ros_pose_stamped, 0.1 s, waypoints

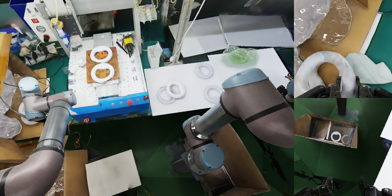R 29 -835 175, 0 -1 -100, 100 1 0, 52. L 767 359 117, 30 30 -91, 10 -95 -28, 28. Camera 93 -1 1033, 36 -22 -91, -51 -86 0
right_pose: {position: {x: 0.0290, y: -0.8354, z: 0.1747}, orientation: {x: 0.702, y: 0.712, z: -0.004, w: 0.003}}
right_gripper: {position: 0.0517}
left_pose: {position: {x: 0.7670, y: 0.3592, z: 0.1173}, orientation: {x: -0.976, y: -0.029, z: -0.157, w: 0.150}}
left_gripper: {position: 0.0281}

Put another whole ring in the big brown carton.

right_pose: {position: {x: 0.0287, y: -0.8353, z: 0.1752}, orientation: {x: 0.703, y: 0.711, z: -0.003, w: 0.003}}
right_gripper: {position: 0.0520}
left_pose: {position: {x: 0.7753, y: 0.3928, z: 0.0952}, orientation: {x: -0.977, y: -0.038, z: -0.146, w: 0.153}}
left_gripper: {position: 0.0002}
